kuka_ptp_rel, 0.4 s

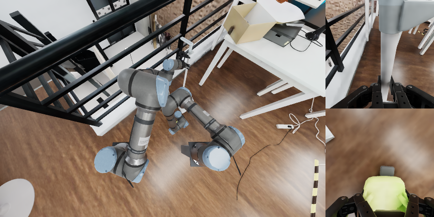R joints -53 -192 -102 24 90 131, 364 -175 13, 0 0 -100, -100 7 0, 71. L joints -109 -147 -79 7 64 9, 752 -242 614, 52 -64 -56, -70 -70 14, 21. Camera 78 -7 1322, 33 0 -94, -1 -100 0

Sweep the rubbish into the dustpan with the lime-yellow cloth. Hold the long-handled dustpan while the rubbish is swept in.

R: PTP_REL {A1 -2.41, A2 -0.69, A3 -1.07, A4 1.71, A5 0.04, A6 -9.62}
R: GRIP(61.0)
L: GRIP(0.4)
